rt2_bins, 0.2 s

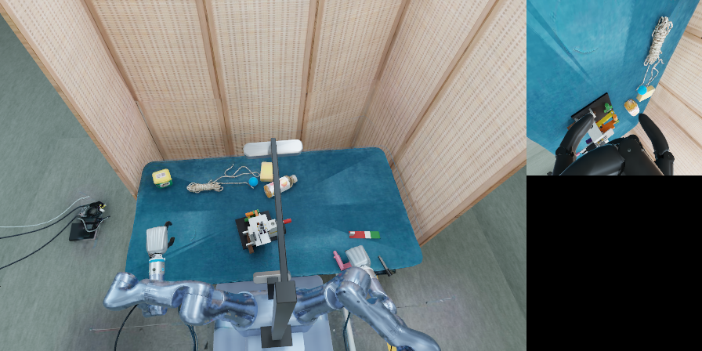R 203 -372 43, -6 25 -97, 97 26 1, 32, tips -32 98 113, -52 122 134, -52 87 95, -55 85 65, -70 83 53. L 332 409 206, 53 -50 -69, 82 7 57, 51, tips 25 94 124, 45 132 140, 38 76 82, 48 74 63, 62 70 51. Camera -181 36 1406, 54 -2 -84, -6 -100 -1

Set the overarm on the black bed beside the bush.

0 128 129 123 128 128 128 150 128 128 128 128 128 128 128 128 128 128 128 128 128 128 128 128 128 128 128 128 128 115 128 128 128 128 128 128 128 128 128 128 128 128 128 128 128
